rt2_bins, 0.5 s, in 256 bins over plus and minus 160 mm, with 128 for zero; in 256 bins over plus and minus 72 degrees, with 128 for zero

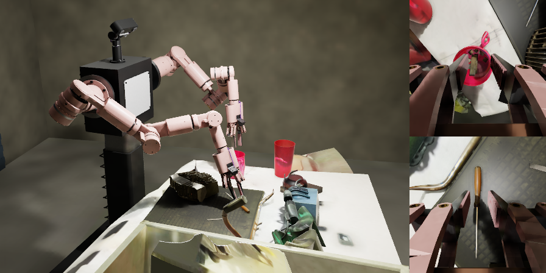R 522 -85 59, 38 -8 -92, -67 -71 -21, 27. L 433 196 166, 12 -7 -99, -47 -88 0, 33. Camera 940 -1614 885, -32 88 -34, 94 34 0

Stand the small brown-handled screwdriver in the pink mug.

0 105 44 177 120 137 189 169 143 85 115 121 114 119 132
